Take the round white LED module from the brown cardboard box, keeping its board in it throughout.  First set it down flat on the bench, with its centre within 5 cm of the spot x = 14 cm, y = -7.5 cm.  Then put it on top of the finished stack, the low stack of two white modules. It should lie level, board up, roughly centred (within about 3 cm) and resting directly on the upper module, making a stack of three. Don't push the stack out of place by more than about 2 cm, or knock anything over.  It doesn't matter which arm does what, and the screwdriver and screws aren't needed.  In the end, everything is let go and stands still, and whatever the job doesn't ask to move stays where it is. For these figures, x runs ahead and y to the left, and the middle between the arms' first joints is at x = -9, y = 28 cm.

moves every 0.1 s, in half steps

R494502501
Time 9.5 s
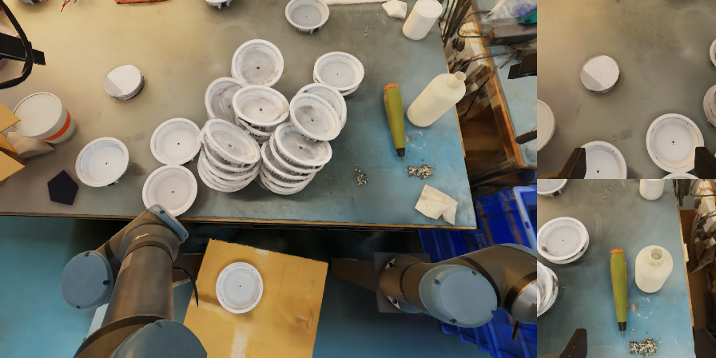C574 R614592323501588547600501496087 L391588331501587549600501495087

R476510503499500504500
R448520506497500507500
R417530507496498511500
R392540504495498513500
R374548496493498516500
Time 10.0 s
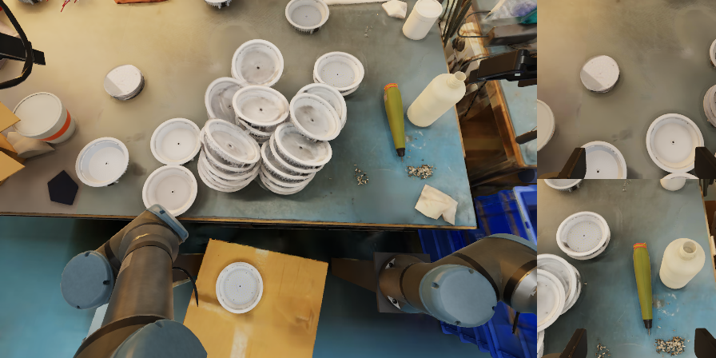C574 R600597324496589545600507496087 L391588331501587549600501495087

R357554486492498518500
R346560472490498519500
R338564457488498517500
R337568441485500516500
R341568424485500516500
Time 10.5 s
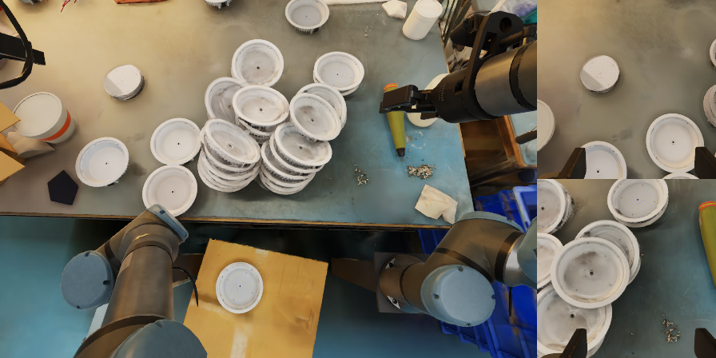C574 R561613315482592536598521496087 L391588331501587549600501495087

R350570409483500514500
R362568398482498512500
R376566391482498510500
R392564387483500508500
R411558389485500506500
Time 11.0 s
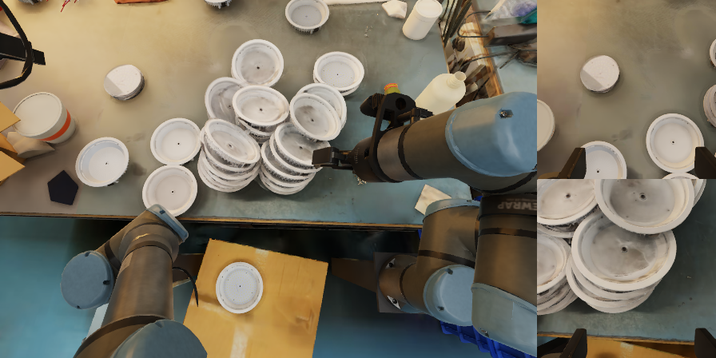C574 R532628291474594523595529493087 L391588331501587549600501495087

R429552395487500505500
R446546406488500503500
R459538421490500502500
R472528443492500502500
R484516465
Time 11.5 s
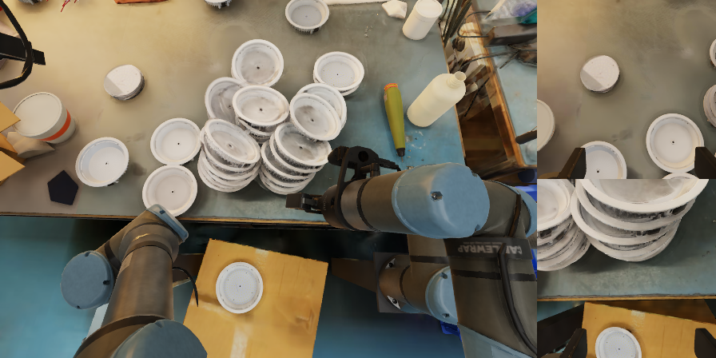C574 R522637274472595516595530490087 L391588331501587549600501495087

R494506485
R499502496
hold
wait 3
R493504497
R477514491500504498500
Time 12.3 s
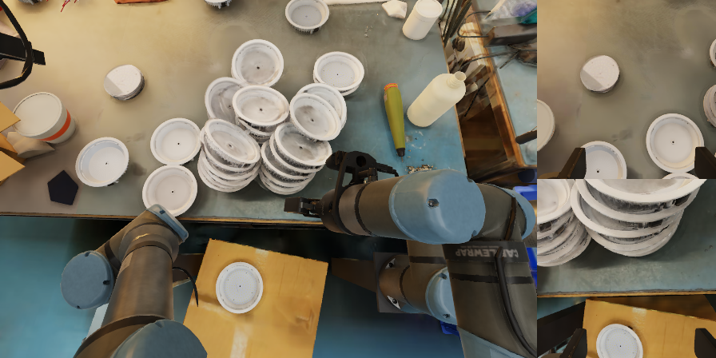C574 R520638271471595515595530490087 L391588331501587549600501495087

R453530482500506498500
R431550469500510498500
R414568454500512500500
R403586436502514498500
R400602420502516500500
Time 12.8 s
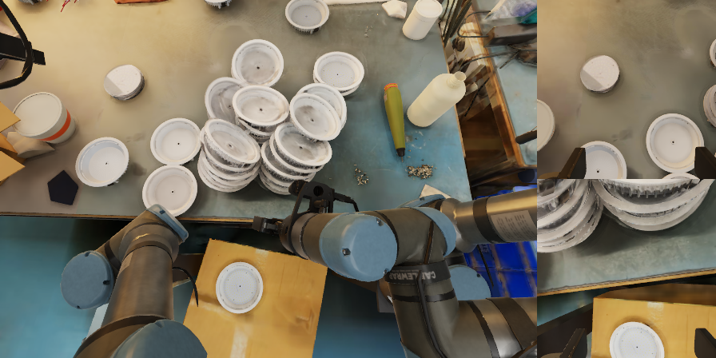C574 R502652262473595518594530481087 L391588331501587549600501495087

R402618405502518502500
R414630393503520503500
R428638383503518505500
R445644377504518507500
R466644377505518511500
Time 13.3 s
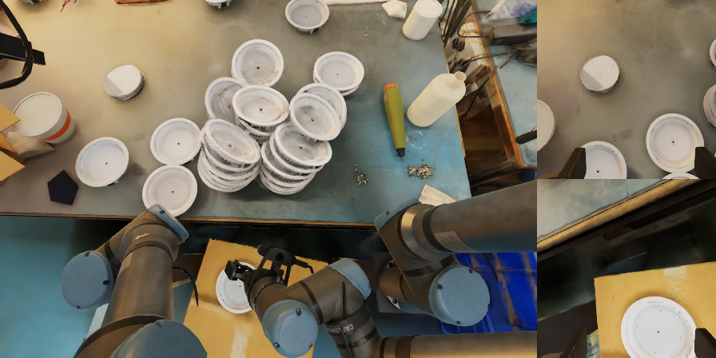C574 R485683236472593524588535468087 L391588331501587549600501495087

R484642378503518514500
R501636387504516516500
R514626400502516516500
R525614414500514516500
R533598429498512517500
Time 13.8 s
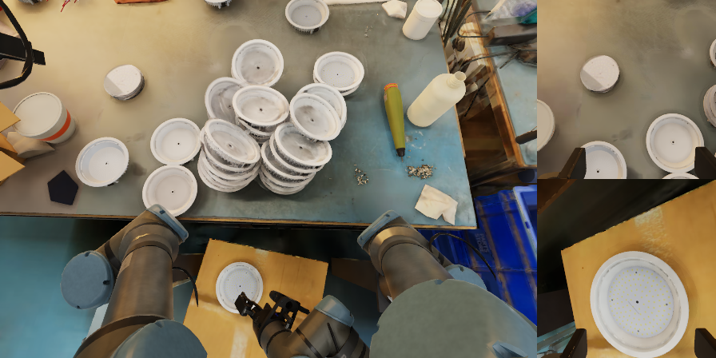C574 R486712212464589529578546458087 L391588331501587549600501495087

R536584442498510517500
R533568456499508515500
R529554467499506513500
R521538477498504509500
R513522487497502507500
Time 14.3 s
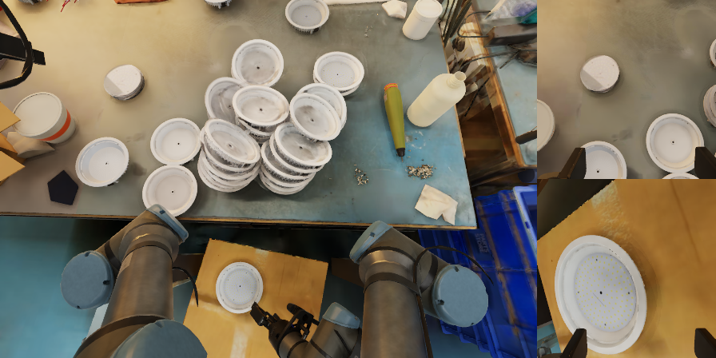C574 R493725203456585530571553453087 L391588331501587549600501495087

R505510495
hold
hold
hold
hold
R495510503502500498460
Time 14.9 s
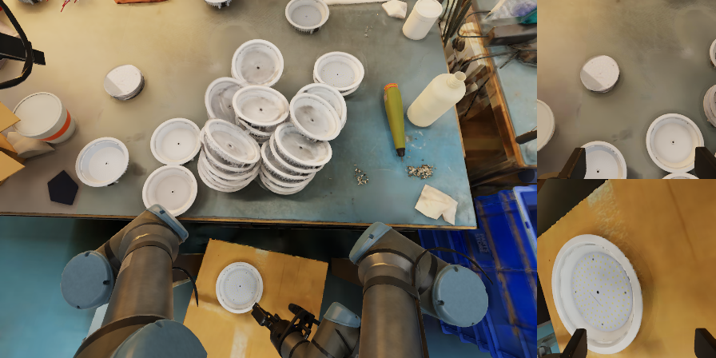C574 R493726203456585529570553453087 L391588331501587549600501495087

R489520507502500498460
R488526509500502498460
R488526509500502500460
R489524507500500500474
R487524507502500500484
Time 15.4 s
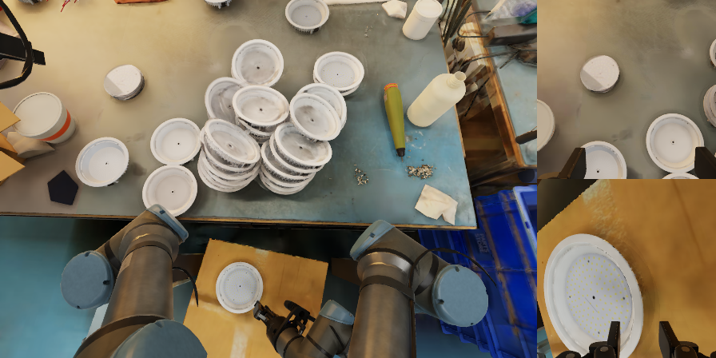C574 R490731205456585530571553453033 L391588331501587549600501495087

R489520507500500500495
R489518507
R491516506
R493514506
R493514506
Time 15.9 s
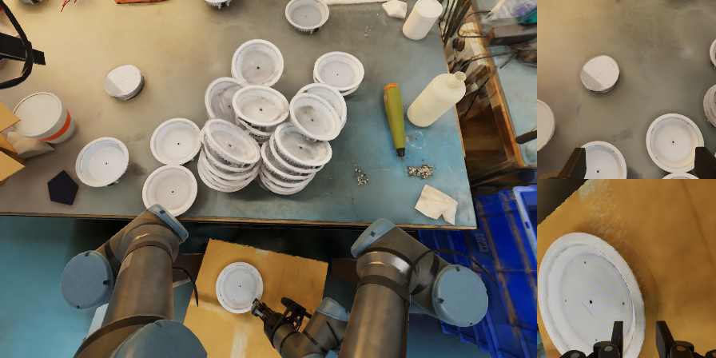C574 R488735206456585530570553453031 L391588331501587549600501495087

R495512505
R495512503
R495508503
R495508503
R495508503
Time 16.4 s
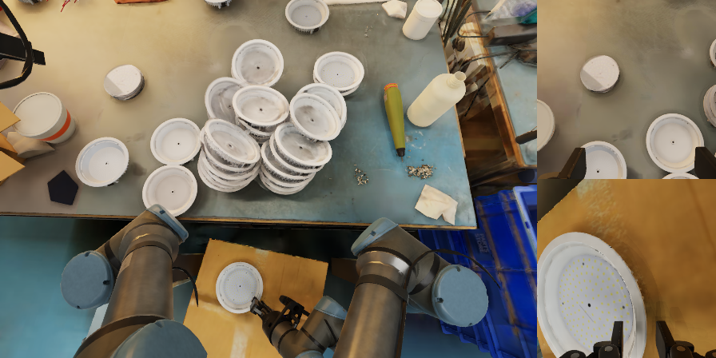C574 R487737207456585530570553453031 L391588331501587549600501495087

R497508503
R497508503
R497506503
R497506503
R497504503
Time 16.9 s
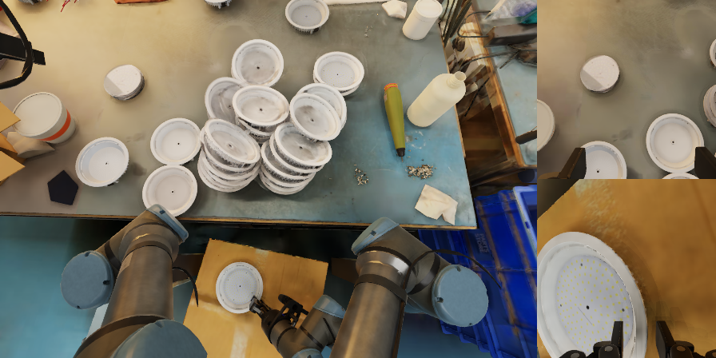C574 R487739207456585530570553453031 L391588331501587549600501495087

R498506500
R496506501
R496506501
R497504503
R498504502
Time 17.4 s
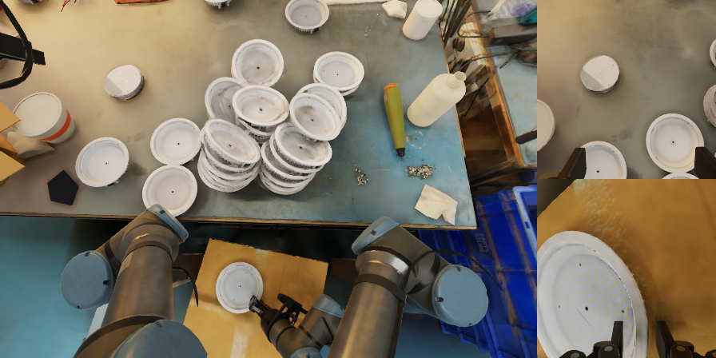C574 R486740208456585530570553453031 L391588331501587549600501495087

R498506502
R497506503
R497506503
hold
hold
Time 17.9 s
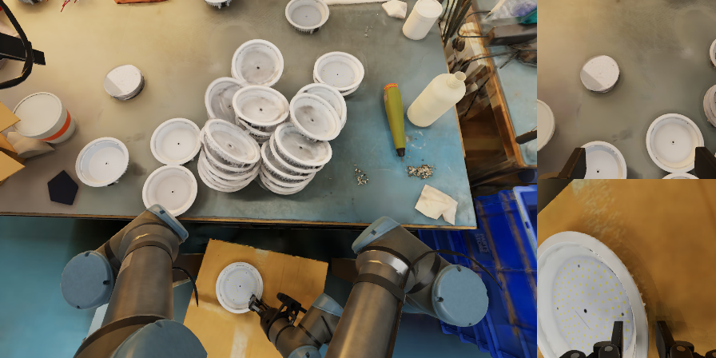C574 R486741208456585530570553453031 L391588331501587549600501495087

hold
hold
hold
R500500500500500500469
R500500500500500500469
R500500500500500500470
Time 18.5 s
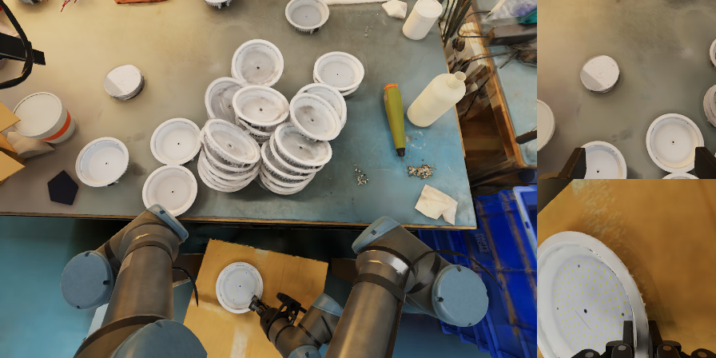C574 R485741208456585530570553453013 L391588331501587549600501495087

R500500500500500500485
R500500500500500500488
R500500500500500500488
R500500500500500500488
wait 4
R500480502
R501460504
R499426506
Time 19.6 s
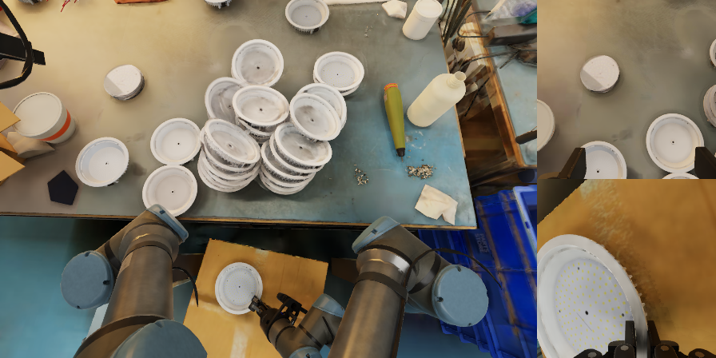C574 R486736209457585530571553453012 L391588331501587549600501495087

R499410506
R498388509
R500380510
R501374514
R503374514
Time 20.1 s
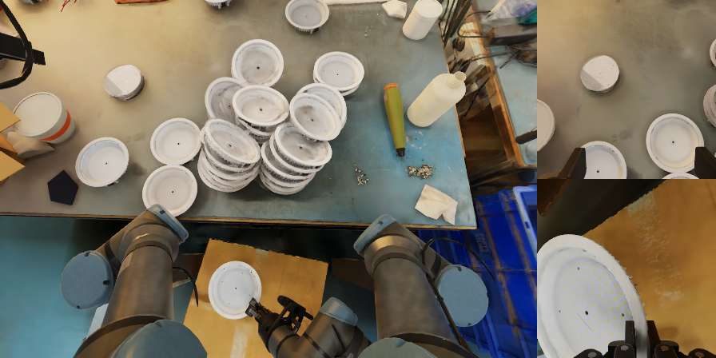C574 R486711211457585530571553453012 L391588331501587549600501495087

R511376520500496500490
R518378525500490500490
R531384536500480500490
R536388541498474502490
R549396550498470502490
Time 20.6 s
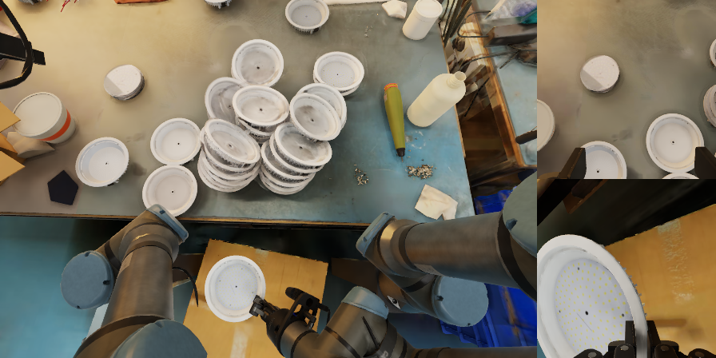C574 R492684218453585524576553462012 L391588331501587549600501495087

R556402555498468500490
R565414561500464500490
R570420564500464500490
R575428567500464502490
R575430569498464500490
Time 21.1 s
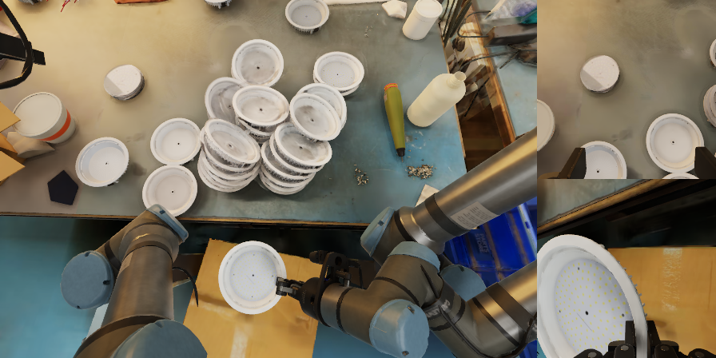C574 R508665233448585510584553485012 L391588331501587549600501495087

R577434568498464500490
R577432568500464500490
R579430566500466502490
R579430566500466502490
R577434560498468502490
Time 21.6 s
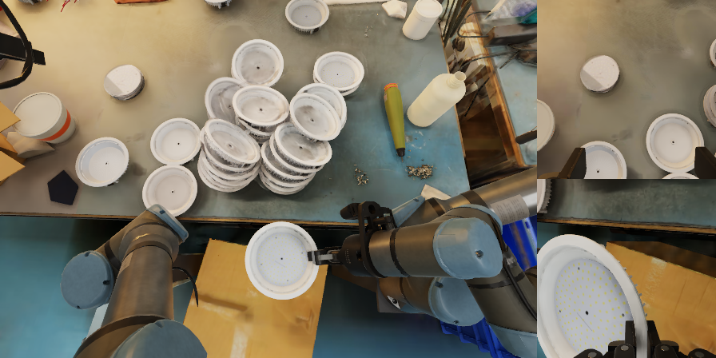C574 R524651247448585496585553507012 L391588331501587549600501495087

R575436559498468500490
R574440553500470500490
R574440553500474500490
R577440550500476502490
R581438551500476500490
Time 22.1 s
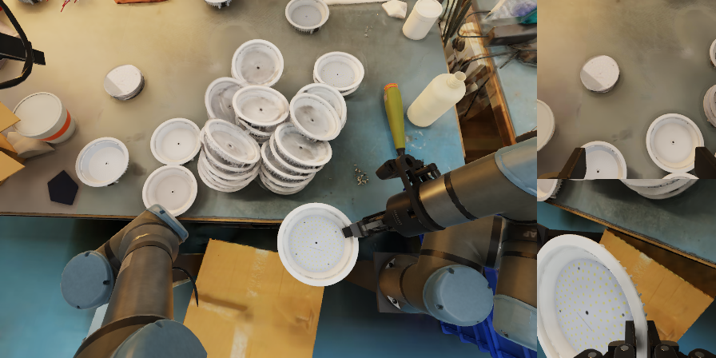C574 R544636261450585483580553527012 L391588331501587549600501495087

R588436545500482500490
R592434543500488500490
R597432537
R599432537
R600432532
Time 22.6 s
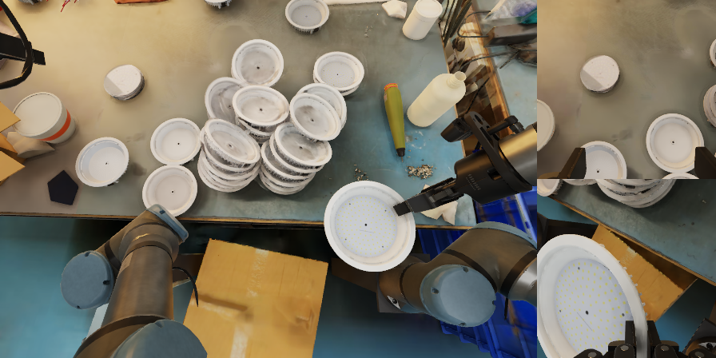C574 R563622269451585479578553533012 L391588331501587549600501495087

R598432533
R598432533
R600432532
R600434532
R597436531
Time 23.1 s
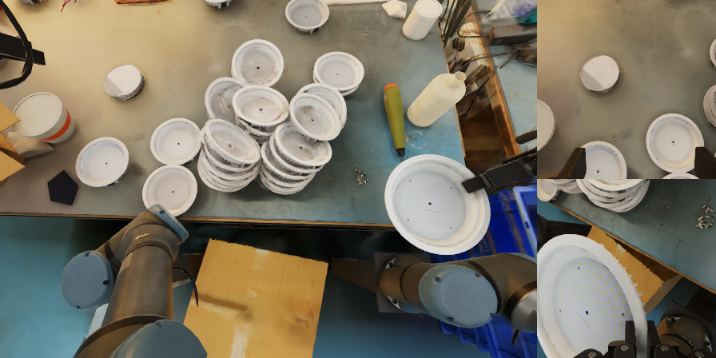C574 R589605277451585479578553533012 L391588331501587549600501495087

R582446526
R570454521
R538474512
R515488505
hold
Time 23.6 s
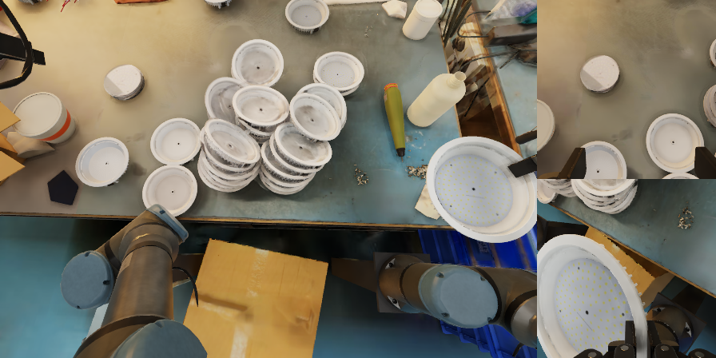C574 R600597281451585479578553533012 L391588331501587549600501495087

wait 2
R501508506
R503532524
R507568550500498500490
R510604570
R514636579498496500490
R516662576498494500490
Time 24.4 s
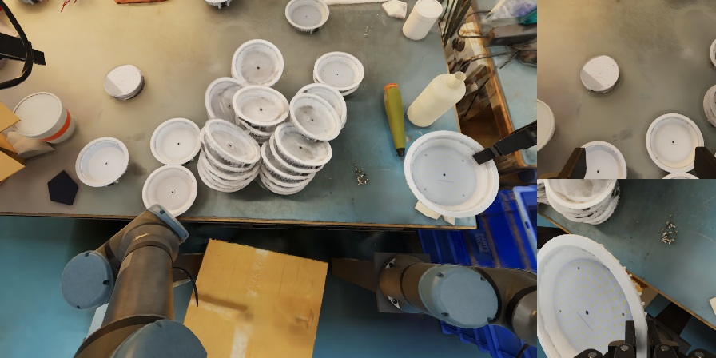C574 R601618294452585478577553535012 L391588331501587549600501495087

R515682566498494500490
R515692548498494500490
R515694527
R514686507498494500490
R510672490
